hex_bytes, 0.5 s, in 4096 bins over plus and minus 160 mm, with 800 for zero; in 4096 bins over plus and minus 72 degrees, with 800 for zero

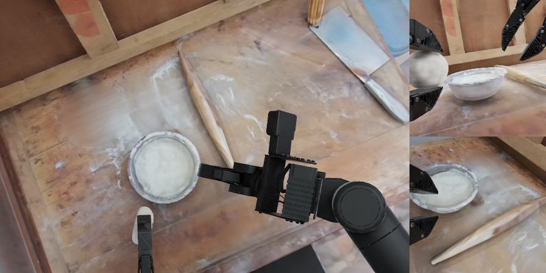R 16 997 158, -57 78 25, 80 60 -5, 34. L -117 1002 58, -8 19 98, -11 97 -20, 53. Camera 1090, 0 97 22, 100 0 0

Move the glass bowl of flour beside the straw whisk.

7CA7C589081B7C9854B3F8038008017F7804BEDB1B
